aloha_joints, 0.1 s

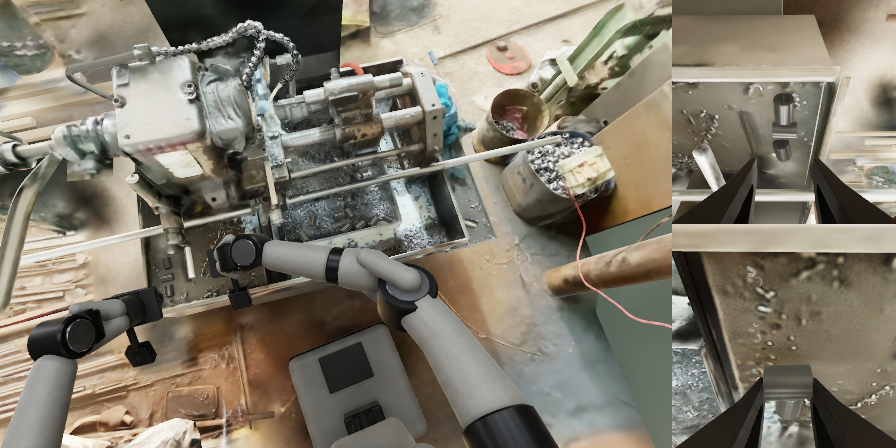R joints -60 -6 -69 -61 -47 -22 -72, 486 139 140, 20 -4 -98, 13 99 -1, 28. L joints -59 69 -58 -94 -86 -57 -14, 448 335 209, 28 -3 -96, 12 99 1, 35. Camera 256 -22 986, 26 -10 -96, -35 -94 0
[-1.036, 1.201, -1.018, -1.647, -1.493, -0.998, -0.237, 0.39, -1.046, -0.107, -1.198, -1.056, -0.819, -0.377, -1.262, 0.31]

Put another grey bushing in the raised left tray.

[-1.036, 1.201, -1.018, -1.647, -1.493, -0.998, -0.237, 0.39, -1.032, -0.124, -1.191, -1.024, -0.846, -0.396, -1.233, 0.00]
